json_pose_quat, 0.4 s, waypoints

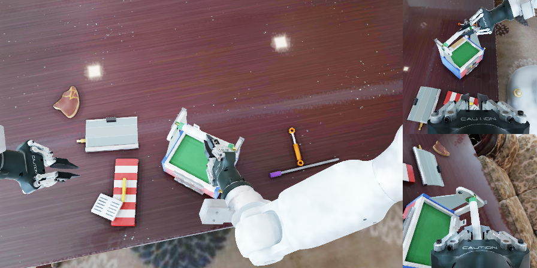R 534 -43 177, 87 16 -48, 50 -39 77, 16. L 473 233 301, 4 -57 -82, -100 -8 0, 16. Camera 183 38 1148, 35 -7 -93, -19 -98 0
{"right": {"position": [0.534, -0.043, 0.177], "rotation": [0.221, 0.694, 0.506, 0.462], "gripper": 0.016}, "left": {"position": [0.473, 0.233, 0.301], "rotation": [0.203, 0.701, -0.647, 0.220], "gripper": 0.016}}

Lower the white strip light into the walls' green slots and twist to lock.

{"right": {"position": [0.538, -0.040, 0.184], "rotation": [0.229, 0.695, 0.506, 0.456], "gripper": 0.000}, "left": {"position": [0.473, 0.234, 0.301], "rotation": [0.202, 0.701, -0.647, 0.219]}}
